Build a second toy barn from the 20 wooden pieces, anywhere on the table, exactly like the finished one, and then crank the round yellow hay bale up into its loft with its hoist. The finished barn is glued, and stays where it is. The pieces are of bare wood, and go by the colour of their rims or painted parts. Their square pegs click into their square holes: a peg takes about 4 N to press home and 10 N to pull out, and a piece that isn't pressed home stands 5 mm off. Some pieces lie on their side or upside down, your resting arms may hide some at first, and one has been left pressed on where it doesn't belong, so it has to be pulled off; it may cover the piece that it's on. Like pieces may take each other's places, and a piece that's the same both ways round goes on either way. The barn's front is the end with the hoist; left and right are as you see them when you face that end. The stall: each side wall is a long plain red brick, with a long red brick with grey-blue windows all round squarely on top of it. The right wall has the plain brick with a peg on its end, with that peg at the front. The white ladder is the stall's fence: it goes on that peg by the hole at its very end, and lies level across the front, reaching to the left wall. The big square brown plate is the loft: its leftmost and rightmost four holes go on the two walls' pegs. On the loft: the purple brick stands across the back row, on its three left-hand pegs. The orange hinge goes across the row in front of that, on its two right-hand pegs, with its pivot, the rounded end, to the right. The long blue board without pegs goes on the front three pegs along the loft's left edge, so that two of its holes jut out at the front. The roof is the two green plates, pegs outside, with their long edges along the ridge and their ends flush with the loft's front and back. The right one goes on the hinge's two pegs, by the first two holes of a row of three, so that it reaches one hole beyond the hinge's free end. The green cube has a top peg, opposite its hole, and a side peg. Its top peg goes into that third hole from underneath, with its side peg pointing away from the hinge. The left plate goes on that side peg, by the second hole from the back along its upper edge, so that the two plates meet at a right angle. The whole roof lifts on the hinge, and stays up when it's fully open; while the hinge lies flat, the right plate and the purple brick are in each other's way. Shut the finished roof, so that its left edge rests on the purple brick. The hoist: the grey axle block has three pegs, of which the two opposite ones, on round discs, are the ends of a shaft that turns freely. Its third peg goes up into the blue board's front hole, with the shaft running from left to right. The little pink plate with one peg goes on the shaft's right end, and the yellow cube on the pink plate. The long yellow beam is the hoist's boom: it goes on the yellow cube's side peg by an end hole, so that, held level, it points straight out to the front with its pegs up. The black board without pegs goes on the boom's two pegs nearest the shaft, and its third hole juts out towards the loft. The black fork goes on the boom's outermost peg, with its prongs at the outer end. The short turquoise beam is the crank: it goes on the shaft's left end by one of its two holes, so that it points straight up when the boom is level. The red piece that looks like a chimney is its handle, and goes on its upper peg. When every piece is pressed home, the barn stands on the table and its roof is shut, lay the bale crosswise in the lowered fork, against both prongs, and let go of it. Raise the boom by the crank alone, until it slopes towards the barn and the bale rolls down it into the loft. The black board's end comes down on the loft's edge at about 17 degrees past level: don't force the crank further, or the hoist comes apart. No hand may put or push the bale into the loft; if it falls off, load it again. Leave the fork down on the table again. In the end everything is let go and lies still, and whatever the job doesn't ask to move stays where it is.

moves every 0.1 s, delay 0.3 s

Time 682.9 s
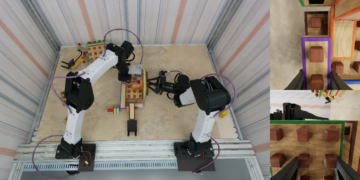C559 R517675365403502524502600504045 L493683374524597500499500400031

R500506501497502499490 L501503501
R500506501497502499490 L501503500
R500506500497502499490 L500503501
R500506501497502499490 L500503501
R500506501497502499490 L500503501
R500506501497502499490 L501503501
R500506501497502499490 L501502500
R500506501497502499490 L500503501
R500506501497502499490 L500503501
R500506501497502499490 L500502501
R500506501497502499490 L501502500
R500506501497502499490 L501502500
R500506501497502499490 L500502501
R500506501497502499490 L500502501
R500506501497502499490 L500502501
R500506501497502499490 L500502500
R500506501497502499490 L500502500
R500506501497502499490
R500506501497502499490
R500506501497502499490
R500506501497502499490
R500506501497502499490
R500506501497502499490
R500506500497502499490
R500506501497502499490
R500506501497502499490 L500503499
R500506501497502499490 L500504500
R500506501497502499490 L500504500499500501514
R500506500497502499490 L500504500499500501513
R500506501497502499490 L500504500499500501512
R500506501497502499490
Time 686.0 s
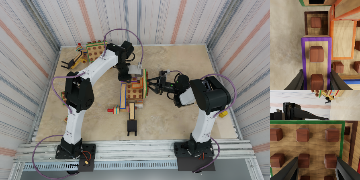C559 R517675365403502524503600504045 L494683374524597500499500400031

R500506501497502499490 L502497499
R500506501497502499490 L503496500
R500506501497502499490 L498487497
R500506501497502499490 L493477495498500499500
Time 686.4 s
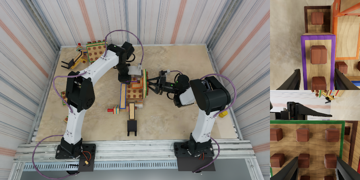C559 R517675365403502524503600504045 L493685375522598500499500400043

R500506501497502499490 L491472496
R500506501497502499490 L491470496498500499500
R500506501497502499490 L486479495497499499500
R500506501497502499490 L482487497497497499500
R500506501497502499490 L475491498496496499500
R500506501497502499490 L472489499497496498500
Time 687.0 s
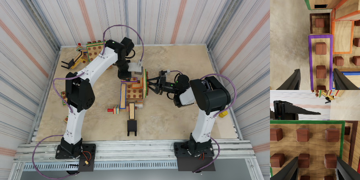C559 R517675365403502524503600504045 L493677376524597503497504400043

R500506501497502499490 L463488499497494497500
R500506501497502499490 L456487496497493496500
R500506500497502499490 L444487496498492498516
R500506500497502499490 L435488497498490500516
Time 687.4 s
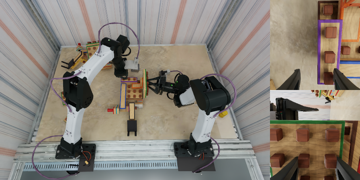C559 R517676365403502524503600504045 L488677378526597502501502400043

R500506500497502499490 L443487496499491499509
R500506500497502499490 L452486492500493498500
R500506500497502499490 L456486489501494497500
R500506500497502499490 L455486488501493496500
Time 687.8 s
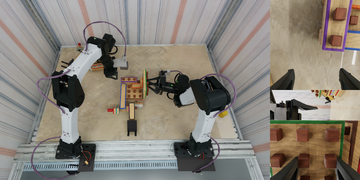C559 R517676366403502524503600504045 L470677380526597502512499401058

R500506500497502499490 L470487491502495495500
R500506500497502499490 L471487490502495495500
R500506500497502499490 L471489487502494494500
R500506500497502499490 L464490484502492493500
